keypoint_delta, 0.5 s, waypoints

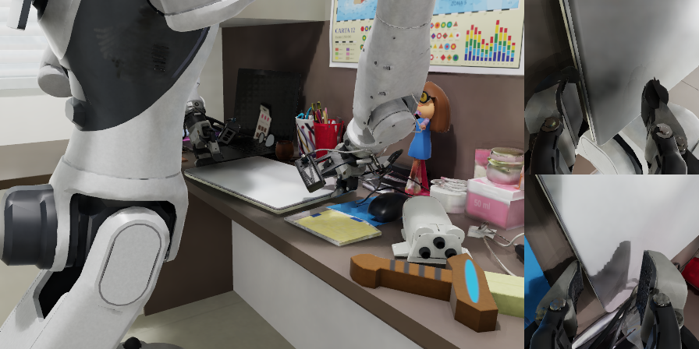R 149 304 989, -30 76 58, -36 -65 66, 47. L -128 304 1193, 41 75 -52, 47 -66 -58, 47. Camera 337, 0 27 96, 100 0 0

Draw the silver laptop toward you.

R469499481508494512523499510 L524498523477499486494495487
